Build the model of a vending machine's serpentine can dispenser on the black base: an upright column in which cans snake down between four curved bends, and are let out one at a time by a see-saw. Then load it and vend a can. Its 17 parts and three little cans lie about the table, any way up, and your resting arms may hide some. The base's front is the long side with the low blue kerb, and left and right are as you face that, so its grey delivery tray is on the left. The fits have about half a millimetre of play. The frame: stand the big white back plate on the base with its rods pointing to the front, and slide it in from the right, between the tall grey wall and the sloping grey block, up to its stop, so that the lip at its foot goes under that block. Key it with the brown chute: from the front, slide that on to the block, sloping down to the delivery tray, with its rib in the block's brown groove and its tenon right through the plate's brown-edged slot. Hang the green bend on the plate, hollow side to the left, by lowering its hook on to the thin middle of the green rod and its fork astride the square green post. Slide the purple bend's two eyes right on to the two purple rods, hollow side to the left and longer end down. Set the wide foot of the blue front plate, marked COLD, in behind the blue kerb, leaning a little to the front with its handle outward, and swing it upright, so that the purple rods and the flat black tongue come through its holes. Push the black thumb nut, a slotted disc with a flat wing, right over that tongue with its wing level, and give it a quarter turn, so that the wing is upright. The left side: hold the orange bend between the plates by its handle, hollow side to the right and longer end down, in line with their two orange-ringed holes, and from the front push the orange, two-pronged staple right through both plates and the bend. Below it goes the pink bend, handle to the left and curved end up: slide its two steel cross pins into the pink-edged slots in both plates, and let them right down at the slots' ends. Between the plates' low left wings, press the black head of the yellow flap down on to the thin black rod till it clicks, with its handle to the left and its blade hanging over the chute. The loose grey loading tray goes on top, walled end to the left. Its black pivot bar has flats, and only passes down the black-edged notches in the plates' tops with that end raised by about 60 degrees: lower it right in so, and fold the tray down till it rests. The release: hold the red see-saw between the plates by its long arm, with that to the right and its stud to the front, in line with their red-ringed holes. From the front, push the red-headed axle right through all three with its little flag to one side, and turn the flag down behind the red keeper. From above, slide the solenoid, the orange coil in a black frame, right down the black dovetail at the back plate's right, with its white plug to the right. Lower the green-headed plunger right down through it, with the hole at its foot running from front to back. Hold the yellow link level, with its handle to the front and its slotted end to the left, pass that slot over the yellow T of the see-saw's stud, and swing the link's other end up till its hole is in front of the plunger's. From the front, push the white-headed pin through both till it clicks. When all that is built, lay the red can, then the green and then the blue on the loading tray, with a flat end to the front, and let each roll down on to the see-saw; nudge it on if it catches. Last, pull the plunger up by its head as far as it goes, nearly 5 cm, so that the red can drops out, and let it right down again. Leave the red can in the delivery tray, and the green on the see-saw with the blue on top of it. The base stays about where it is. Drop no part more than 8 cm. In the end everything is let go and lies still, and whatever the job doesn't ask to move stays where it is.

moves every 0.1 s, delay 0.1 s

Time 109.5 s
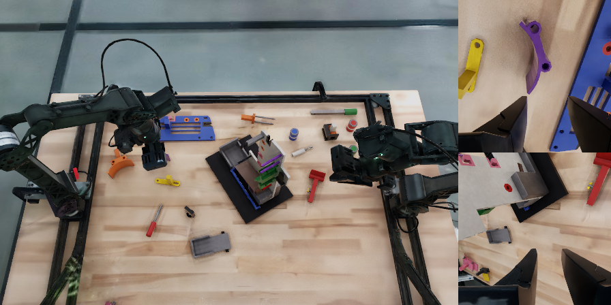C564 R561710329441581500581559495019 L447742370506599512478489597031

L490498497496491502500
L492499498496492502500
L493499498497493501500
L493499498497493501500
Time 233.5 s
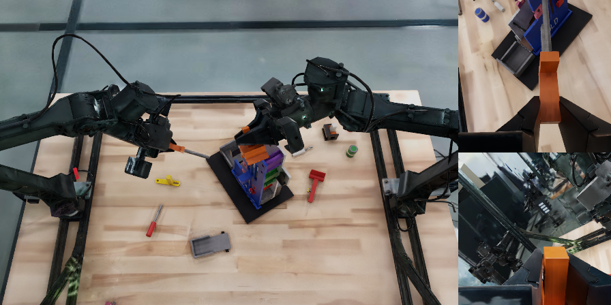C564 R500667336409509459476568569012 L464707352558581505469527409013

R496500510495499500490 L487500494502500501490
R495500510495499501490 L486501494502500500490
R496500508496499501490 L488500495
R497501510496499500490 L490501495502501500490
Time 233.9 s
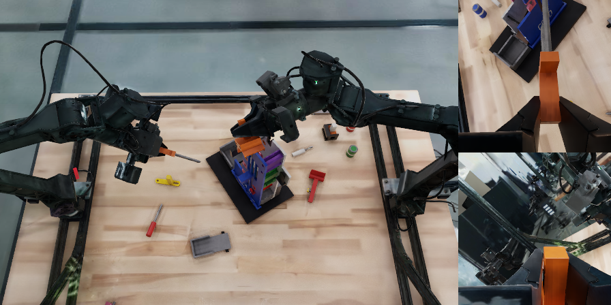C564 R499667340409506458475572564012 L459707349557582507468530410013

R497502513495498500490 L489502495
R497503515495498500490 L488502495502501500490
R498503514495498500490 L487502496
R498502514495498500490 L487502496502501500490
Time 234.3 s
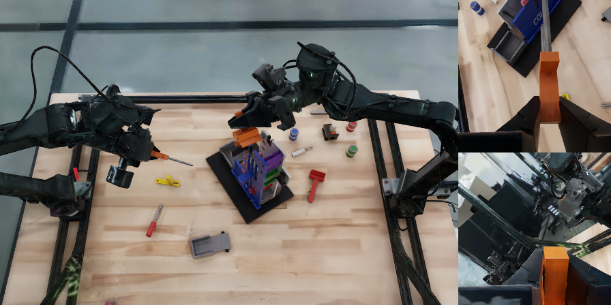C564 R497668346410503456474577559012 L454708347558581508467532411013

R498502514495498500490 L488503495
R498502513495498500490 L488502495502500500490
R499503514495499500490 L490502497
R500503514496498500490 L492502498502500501490
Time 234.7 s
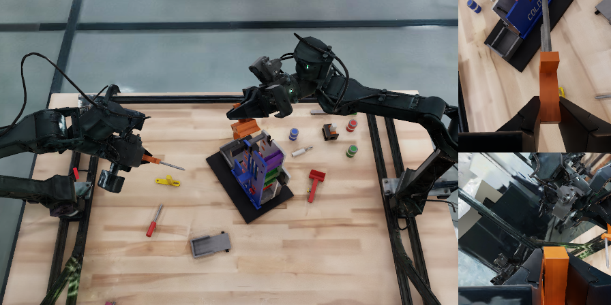C564 R497669351411500454472580553012 L450709345558581510467534412013

R501504514496498499490 L493503498
R501505513496498499490 L492503497
R501505514496498499490 L492502498501500500490
R501505514496498499490 L493502498
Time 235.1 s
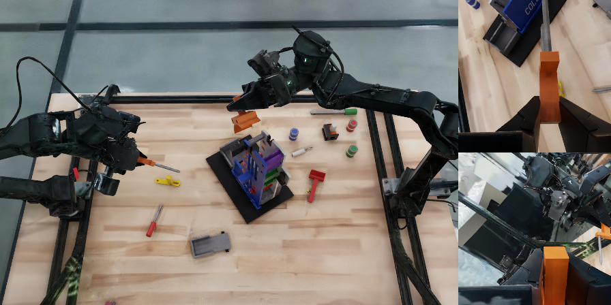C564 R497671356412498452472584547012 L447709344557581511466535413013

R501505514496498499490 L493502498501501500490
R501503510497499500490 L495502499
R502504509497499500490 L498501500
R502506510497499499490
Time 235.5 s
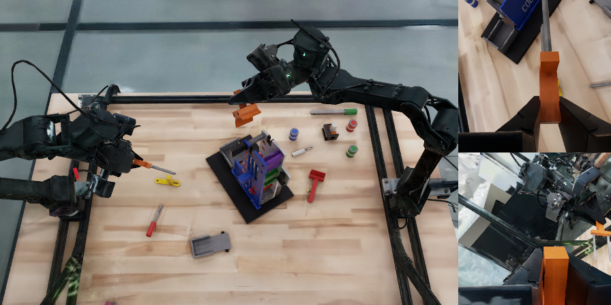C564 R498672361413496450472586542012 L444710344557581511466536413013

R503509513497498498490
R503508513497498498490
R504507512497498499490
R503507512497498499490
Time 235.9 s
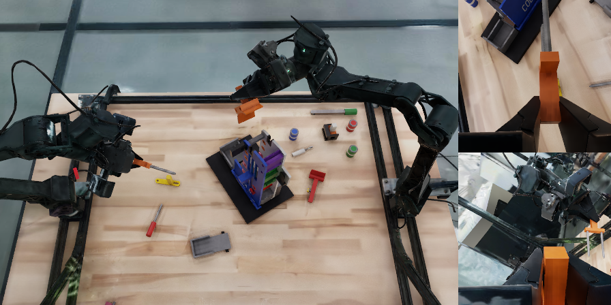C564 R499675366414495448472588538012 L444710344557581511466536413013

R503508512497498499490
R502505509497499499490
R503506507498499498490
R503510507498498498490
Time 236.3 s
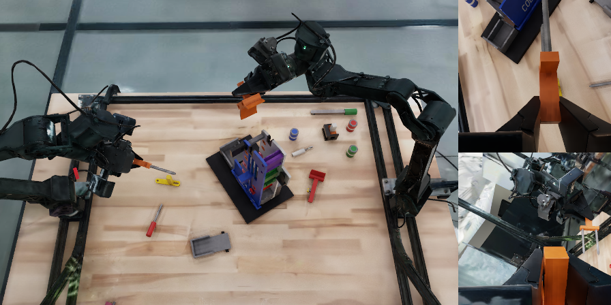C564 R500678370415494447473590534012 L444710344557581511465536413013

R504512508497497498490
R504513508497497498490
R504512508497498498490
R503513508497498498490
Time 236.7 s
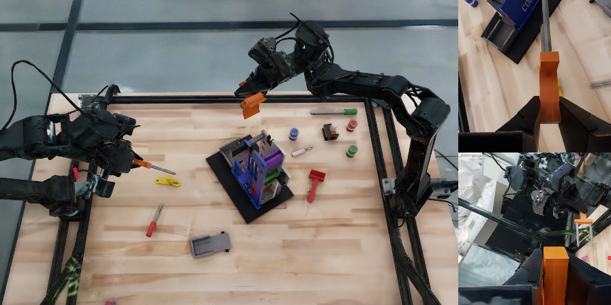C564 R502682373417495444474592529012 L444710344557581511465536413013

R503512508497498498490
R502507505
R500508499499499498490
R498511496498498498490
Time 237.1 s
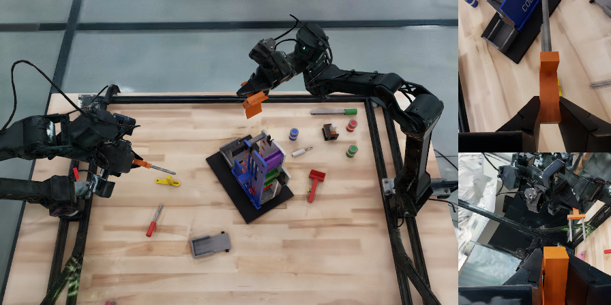C564 R503687375418495443476594525012 L444710344557581511465536413013

R498514495498498498490
R497514494497498498490
R497514494498498498490
R498514495498498497490
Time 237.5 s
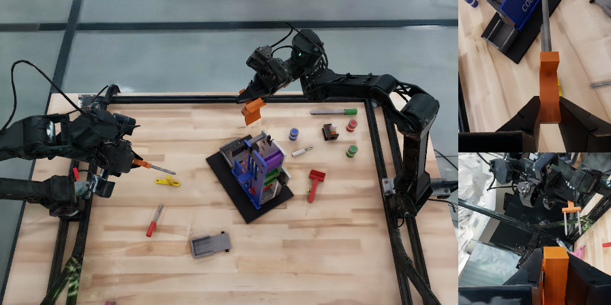C564 R502692373419495441478595522012 L444710344557581511465536413013

R498513495498498497490
R499508497
R498508496498500499490
R497508495498500498490
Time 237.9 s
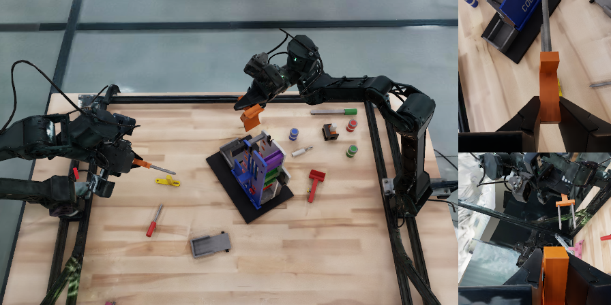C564 R501696371420496440481596520012 L444710344557581511465536413013

R497509495498499497490
R497508496498499498490
R498507496498500498490
R498506495
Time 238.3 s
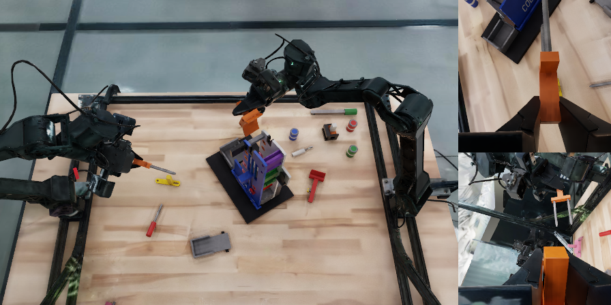C564 R501699369421497439483597517012 L444710344557581511465536413013

R498506496499500498490
R498505497
R498505498
R499504497499500499490
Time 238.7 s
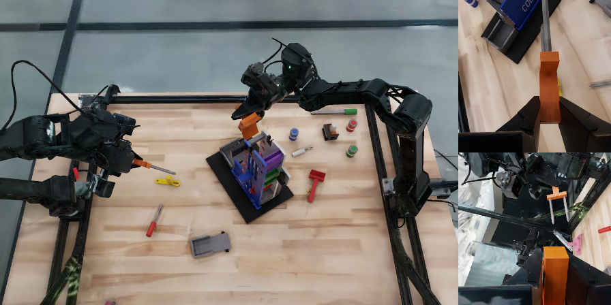C564 R500701368421498439486598515012 L444710344557581511465536413013

R499504498
R499504498499500498490
R499504498
R498505498499500499490
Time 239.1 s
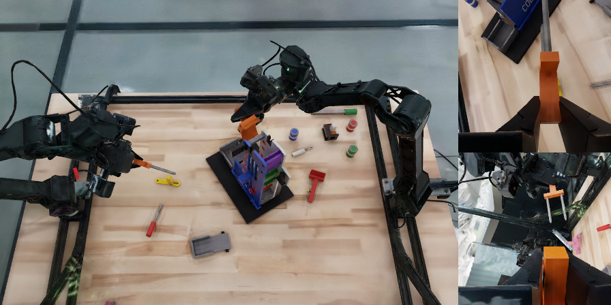C564 R500703367421499439488598514012 L444710344557581511465536413013

R498504498499500499490
R499505497
R499505497499500498490
R499504498
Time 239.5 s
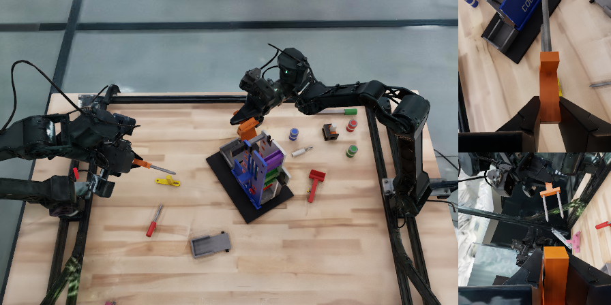C564 R499704366421499439489599513012 L444710344557581511465536413013

R499503498499500499490
hold
hold
hold
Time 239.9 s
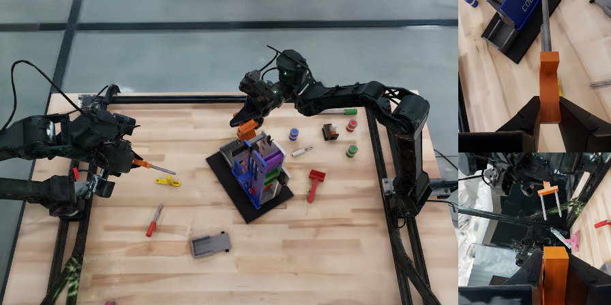C564 R499705365421500439490599512012 L444710344557581511465536413013

hold
R500499498
R501499496500501499490
R502499496500502500490
R503498496
R502499496
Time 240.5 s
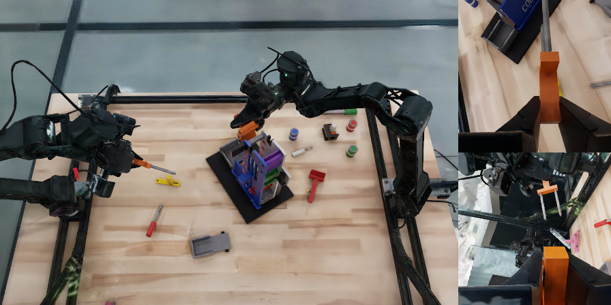C564 R499705364420500440491599513012 L444710344557581511465536413013

R501499495
R500501495
R500501495
R501500497500502500490
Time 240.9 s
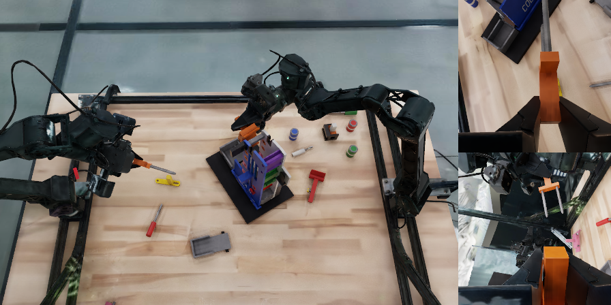C564 R500705362420500440491599512012 L444710344557581511465536413013

R502499500500504500490
R502500500500504500490
R502500501500504500490
R503500499500504500490
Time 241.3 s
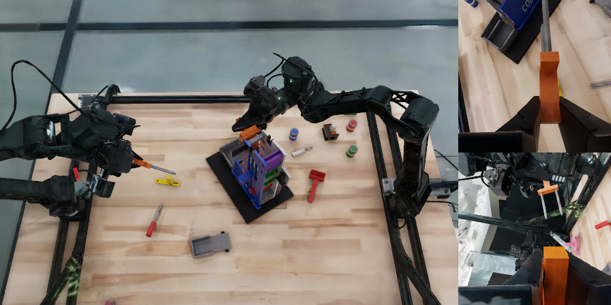C564 R500705362417500444491599513012 L444710344557581511465536413013

R504500498500504500490
R504500498500503500490
R503501498497502498490
R503502497495500497490
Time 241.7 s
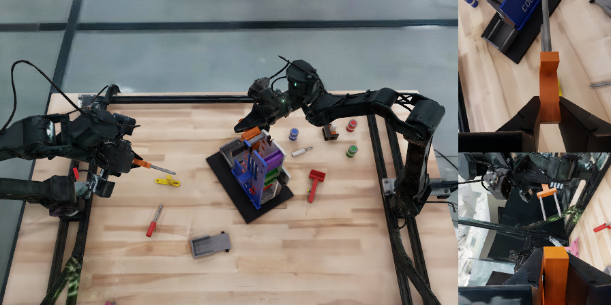C564 R502705361414500448492599513012 L444710344557581511465536413013

R503502496493500496490
R502501496495500497490
R500500500500500500490
R500500500500500500490
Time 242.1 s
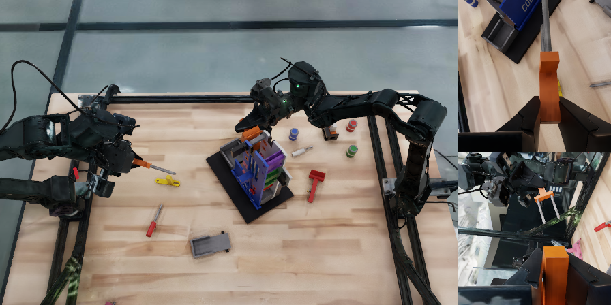C564 R502706362413500451496600507012 L444710344557581511465536413013

hold
hold
hold
hold
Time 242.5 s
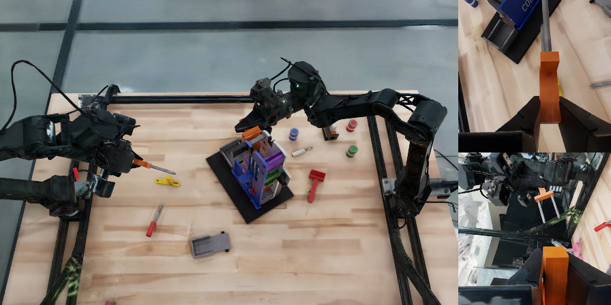C564 R502706362413500451496600507012 L444710344557581511465536413013

R500498498503498502490
R499498498507497505490
R497497499506496504490
R496499501502496501490
R496500503
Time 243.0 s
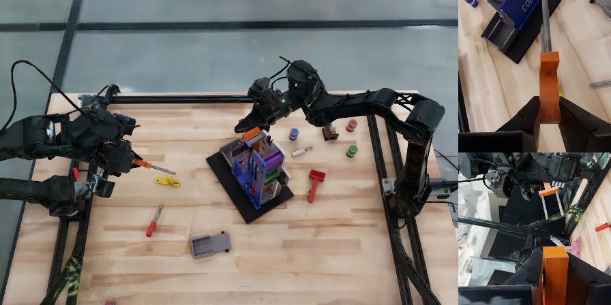C564 R501705361415499447491599513012 L444710344557581511465536413013

R497501502500497500490
R497500501500496500490
hold
hold
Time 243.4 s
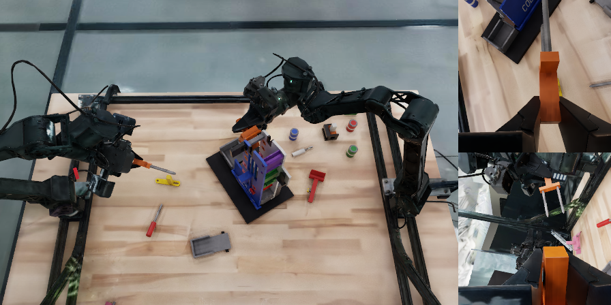C564 R500705361418500442491599512012 L444710344557581511465536413013

hold
R499500502
hold
hold
hold
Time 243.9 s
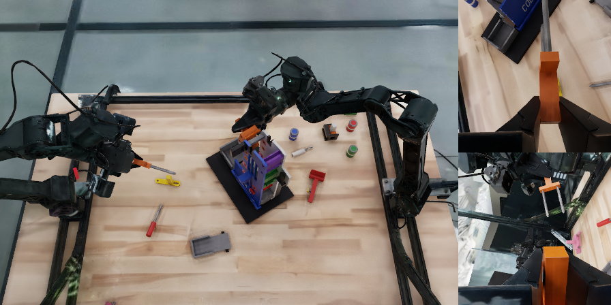C564 R500705361418500442491599512012 L444710344557581511465536413013

hold
R502500500500502500490
R503500499500503500490
R503500499500504500490
R503500499500504500490
R502500499
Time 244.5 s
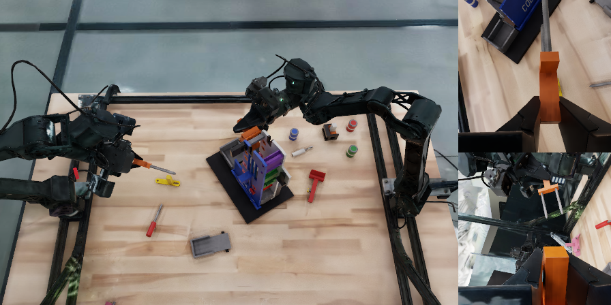C564 R501705361416500445492599512012 L444710344557581511465536413013

R502500499500502500490
R501500498499501499490
R502501498497501498490
R502502497496500497490
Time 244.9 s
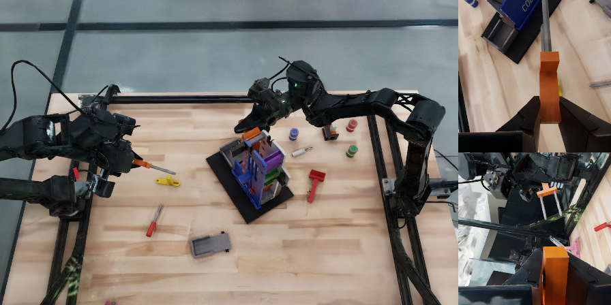C564 R502705361415500448493599512012 L444710344557581511465536413013

R502502496495500497490
R500500500500500500490
R500500500500500500490
R500499498
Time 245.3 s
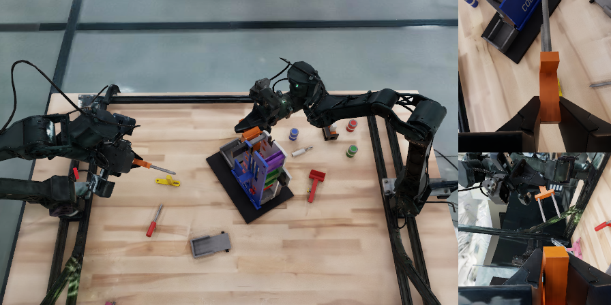C564 R502705361414500450495600508012 L444710344557581511465536413013

hold
R501499498
R501499498
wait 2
R500499500503499502490
R500497500506498504490
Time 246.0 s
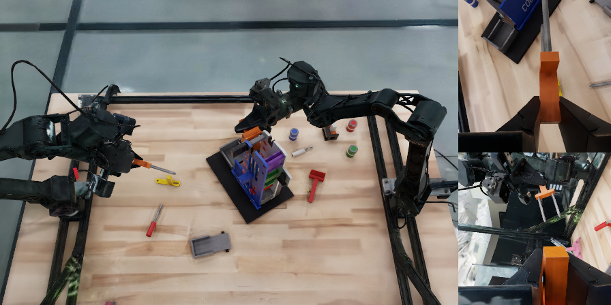C564 R502705361414500450495600509012 L444710344557581511465536413013

R498497500504496503490
R496499502502496501490
R496500502
R498500501500497500490
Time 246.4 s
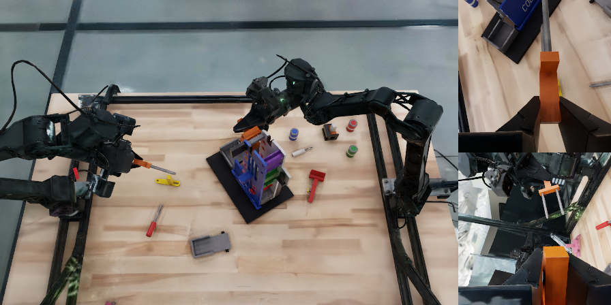C564 R501705361416500445492599512012 L444710344557581511465536413013

R498500500500497500490
hold
hold
hold
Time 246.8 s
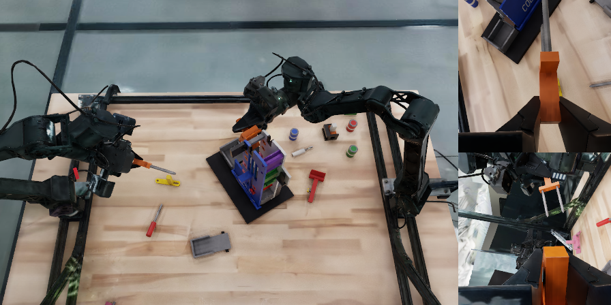C564 R500705361418500443491599512012 L444710344557581511465536413013

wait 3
R502499500500502501490
R503499500500505501490
R504499499500507501490
R504499500500507500490
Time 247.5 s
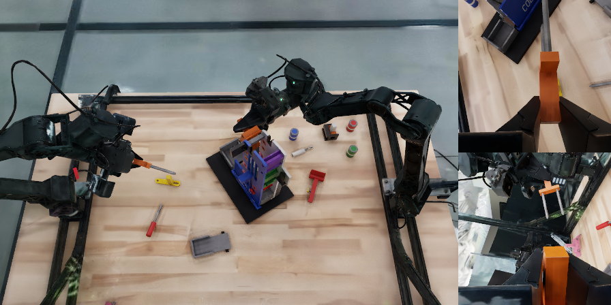C564 R501705361416499446491599513012 L444710344557581511465536413013

R503500500500504500490
hold
R501501499498500499490
R502501497496500497490
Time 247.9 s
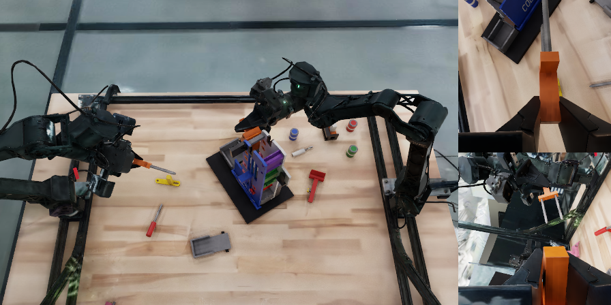C564 R502705361413499451492599513012 L444710344557581511465536413013

R502502496495500497490
R502502497494500497490
R500500500500500500490
R500500500500500500490
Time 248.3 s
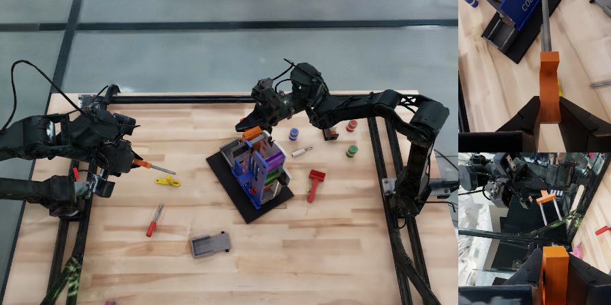C564 R502705361412499453495600508012 L444710344557581511465536413013

R501500498
hold
hold
hold
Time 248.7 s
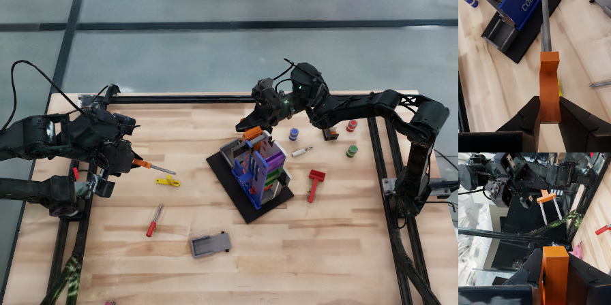C564 R502705361412499453495600508012 L444710344557581511465536413013

R498500499503499501490
R496499499506498503490
R495499499504497502490
R495500501501497500490
R496500501500497500490
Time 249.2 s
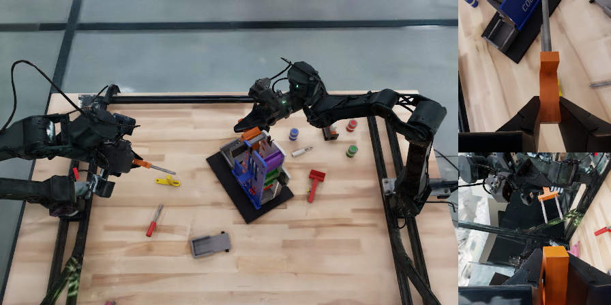C564 R501705361413500450492599513012 L444710344557581511465536413013

R498500501500497500490
R498499501500496500490
hold
hold
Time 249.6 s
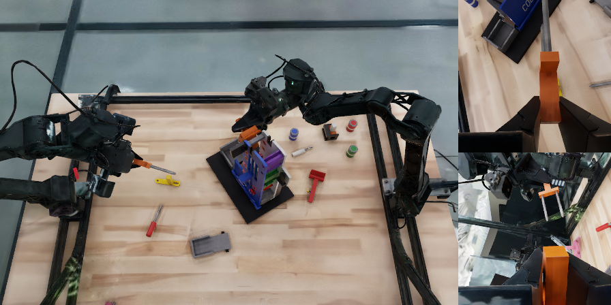C564 R500705361416500446492599512012 L444710344557581511465536413013

hold
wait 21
R501501499500502500490
R501501497500504500490
R502500498500505500490
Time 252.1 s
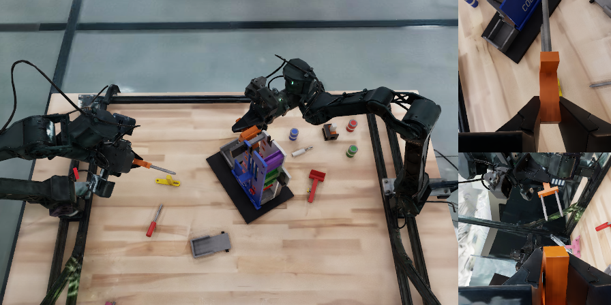C564 R500705361415500447492599512012 L444710344557581511465536413013

R502500498500505500490
R502500499500504500490
hold
R501500499498500499490
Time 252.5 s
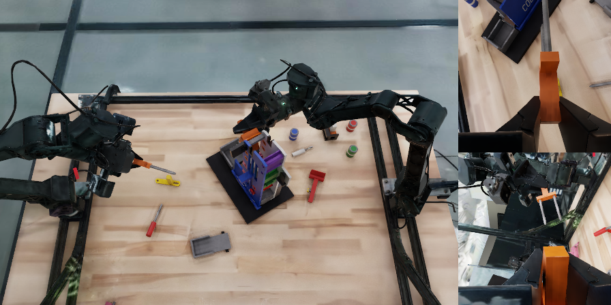C564 R501705360412500452493599513012 L444710344557581511465536413013

R501501497496500498490
R502502497495500497490
R502503496495500497490
R500500500500500500490
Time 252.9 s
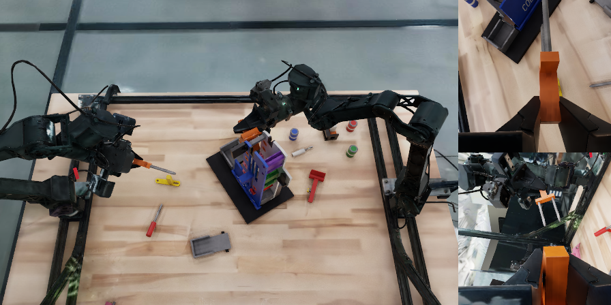C564 R501705361411500454495599509012 L444710344557581511465536413013

R500500500500500500490
hold
hold
hold
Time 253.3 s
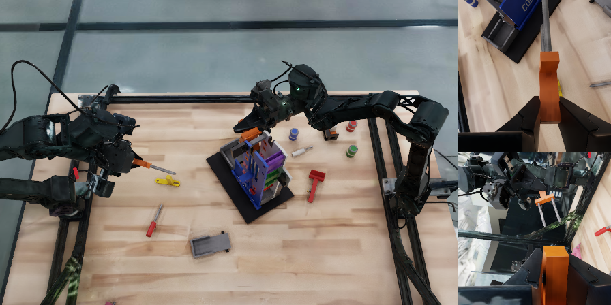C564 R501705361411500454496600508012 L444710344557581511465536413013

hold
R501498499503499502490
R501497500506498504490
R499497501504497503490
R497499502502496501490
R496500502
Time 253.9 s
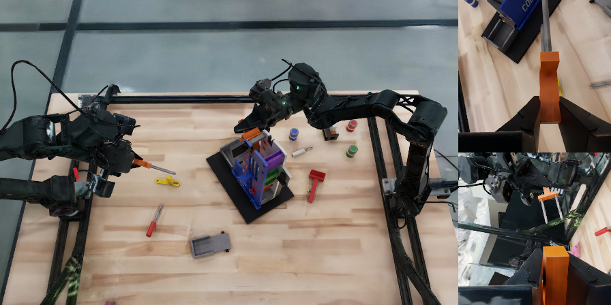C564 R501705360413499450492599513012 L444710344557581511465536413013

R497500502500497500490
R497500502500496500490
R498499501500497500490
hold
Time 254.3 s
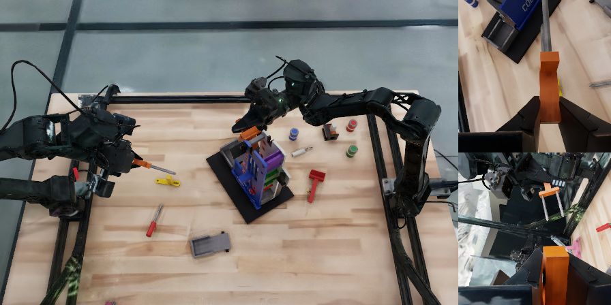C564 R500705361416499446491599512012 L444710344557581511465536413013

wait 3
R501500501
R503500501
R504500501500501500490
R504500500
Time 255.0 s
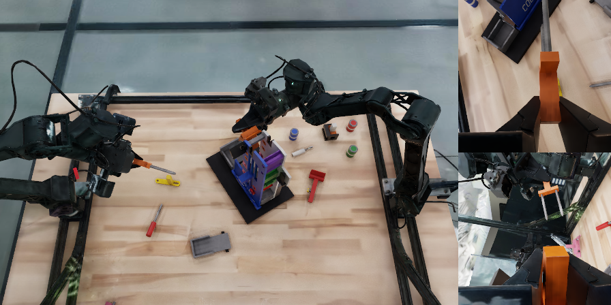C564 R500705361416499446492599512012 L444710344557581511465536413013

R504500500501502500490
R504499501
R503499500
hold
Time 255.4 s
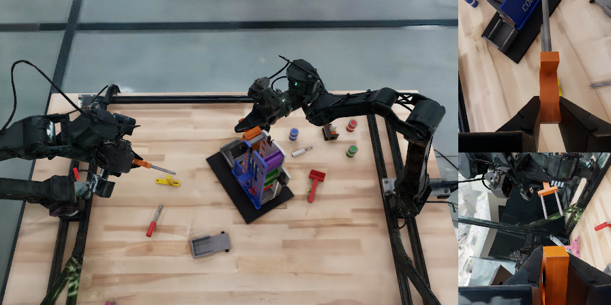C564 R502705361415500447492599513012 L444710344557581511465536413013

R501500499498501499490
R502501498496501498490
R502501497496500497490
R502501497496500497490
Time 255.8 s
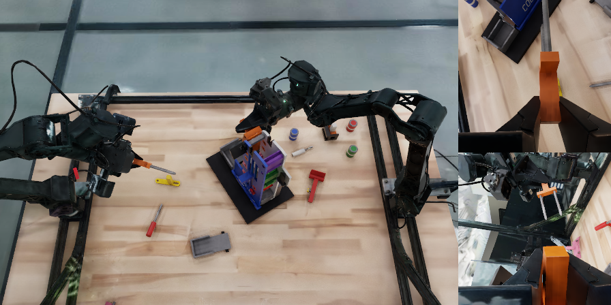C564 R502705361414500449494599510012 L444710344557581511465536413013

R502502495494500497490
R500500500500500500490
R500500500500500500490
hold
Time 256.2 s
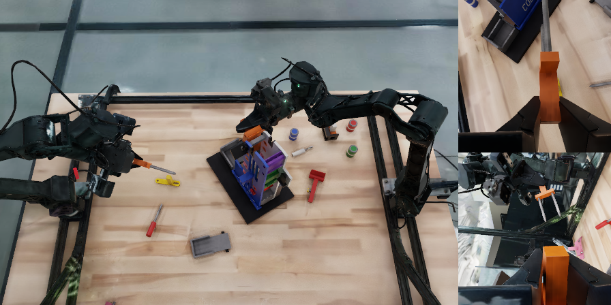C564 R503705361413500450496600507012 L444710344557581511465536413013

hold
hold
hold
R499499499502499501490
R498498499504499502490
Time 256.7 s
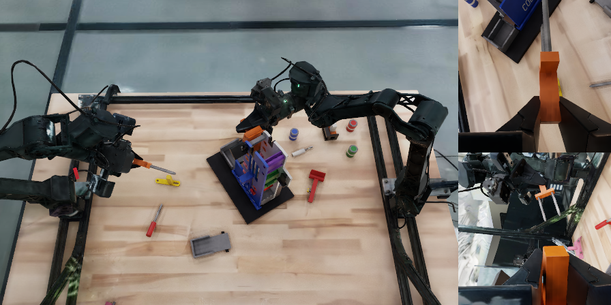C564 R503705361413500450496600506012 L444710344557581511465536413013

R497497500505499503490
R497498500505499503490
R496498501503498502490
R496499503501497501490
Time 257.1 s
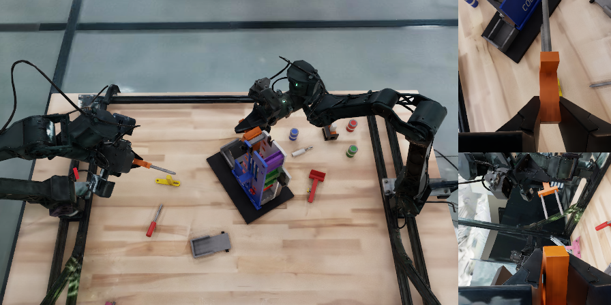C564 R502705360415500448493599512012 L444710344557581511465536413013

R496500504
R498500503
hold
hold
